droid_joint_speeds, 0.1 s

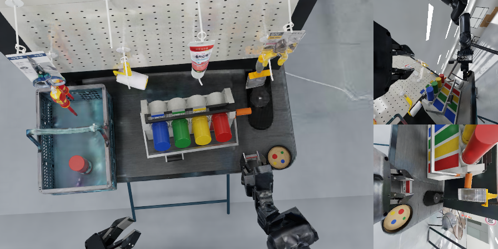R joints -16 -28 50 -69 -46 -1 -22, 530 -197 32, 86 10 -51, 12 -99 0, 34. L joints 30 24 -2 -108 -131 3 53, 328 145 262, 56 -78 26, 78 41 -46, 35. Camera 280 4 1603, 22 -1 -97, -4 -100 0

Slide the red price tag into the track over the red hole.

[0.05, -0.32, -0.05, -0.70, -0.15, 0.30, -0.25, 1.00, 0.00, 0.00, 0.00, 0.00, 0.00, 0.00, 0.00, 0.66]
